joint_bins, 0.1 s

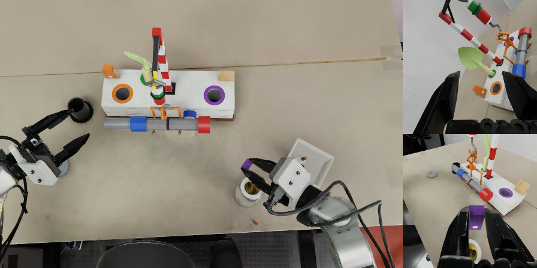R joints 16 -66 -33 -37 65 33 39, 239 -140 199, 56 75 -35, 80 -60 -1, 17. L joints -7 63 12 -4 -25 -25 -48, 305 174 223, 64 -76 -10, -54 -36 -76, 53. Camera 79 -54 924, 29 0 -96, 1 -100 0

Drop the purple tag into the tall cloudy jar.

131 130 126 131 124 123 140 0 128 128 128 128 128 128 128 159
